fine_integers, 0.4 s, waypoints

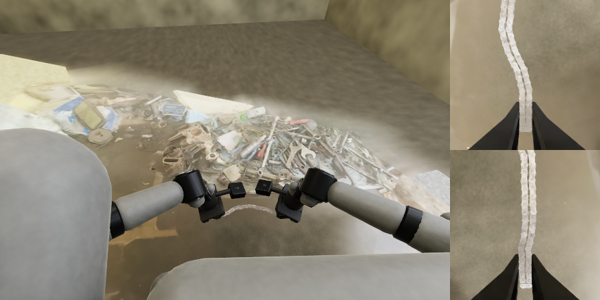R 406 -118 124, 8 19 -98, 91 -42 0, 12. L 408 81 127, 6 -26 -96, -97 -24 1, 11. Base. Camera 61 59 765, 70 -1 -71, -2 -100 -1
40618,-11817,12424,-25373,-16244,-2669,1154,40820,8092,12653,23270,-18240,3070,1150,0,0,0

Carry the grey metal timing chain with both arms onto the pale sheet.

40153,-7461,11547,-24720,-17105,-2515,0,41846,13103,11487,22044,-19660,2790,0,0,0,0
